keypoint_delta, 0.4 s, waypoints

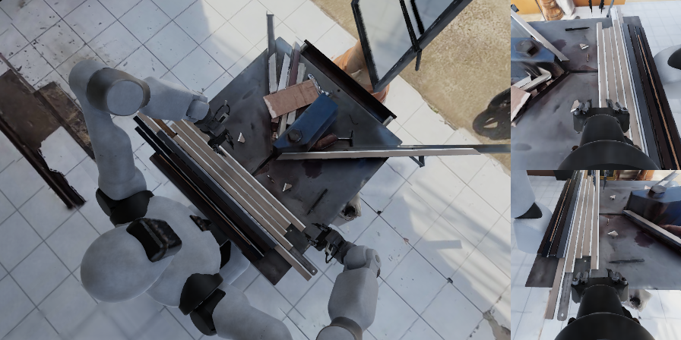R 211 1173 1, -36 87 34, 67 -1 74, 45. L -108 1170 311, 31 91 -29, -69 0 -72, 42. Camera 1219, 0 98 20, 100 0 0

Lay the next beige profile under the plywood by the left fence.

R491502494496494510492496502 L500500500
